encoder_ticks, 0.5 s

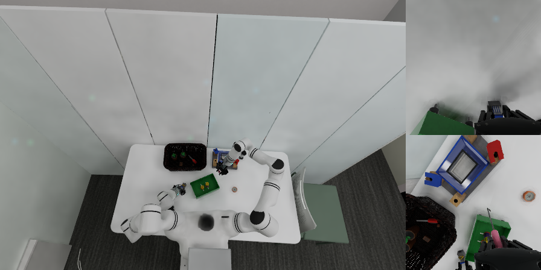R joints 74 78 33 68 -70 69 90, 344 -84 172, -10 28 -95, -75 -65 -11, 14. L joints 5 -102 -46 -113 -8 61 -20, 268 162 33, 43 -17 -88, 46 89 6, 19. Camera -141 22 1462, 50 1 -86, 3 -100 1
2886,2931,2423,2822,1251,2830,3066,14,2099,884,1524,767,1957,2742,1817,19

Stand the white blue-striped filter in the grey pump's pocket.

2886,2931,2423,2822,1251,2830,3066,0,1997,895,1468,796,1820,2827,1826,0
